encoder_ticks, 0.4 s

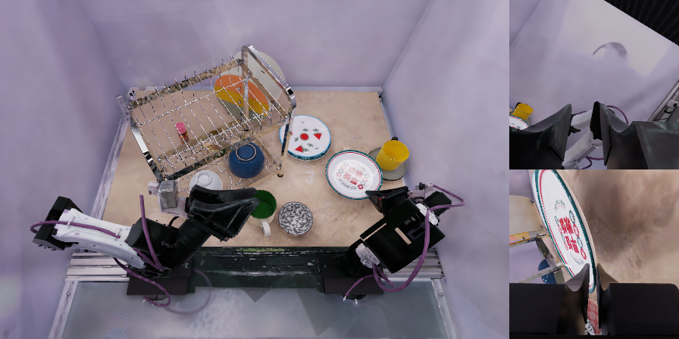R joints -57 75 27 -17 -52 20, 229 -398 71, 80 21 -56, -48 -31 -82, 6. L joints -102 50 37 60 -40 -10, 48 17 460, 53 -64 56, -80 -15 58, 35. Camera -172 8 955, 49 0 -87, 0 -100 0
1395,2905,2360,1852,1457,2274,6,893,2619,2467,2729,1591,1932,35

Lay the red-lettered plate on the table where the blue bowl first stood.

1391,2976,2316,1925,1444,2255,0,893,2619,2467,2729,1591,1932,36
